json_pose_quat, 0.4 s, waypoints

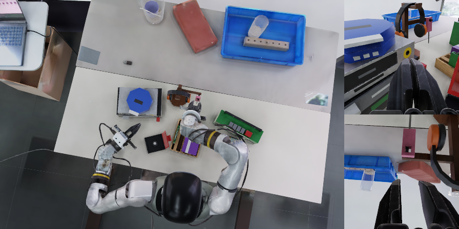R 358 -22 173, 70 -14 -70, 9 99 -10, 18. L 241 195 122, 77 -63 -3, -64 -77 -2, 0. Camera 106 41 1333, 16 2 -99, 14 -99 0
{"right": {"position": [0.358, -0.022, 0.173], "rotation": [0.383, 0.022, 0.921, -0.065], "gripper": 0.018}, "left": {"position": [0.241, 0.195, 0.122], "rotation": [0.227, 0.674, -0.250, 0.657], "gripper": 0.000}}

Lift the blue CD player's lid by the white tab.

{"right": {"rotation": [0.383, 0.023, 0.921, -0.065], "gripper": 0.019}, "left": {"position": [0.249, 0.216, 0.126], "rotation": [0.203, 0.662, -0.204, 0.692]}}
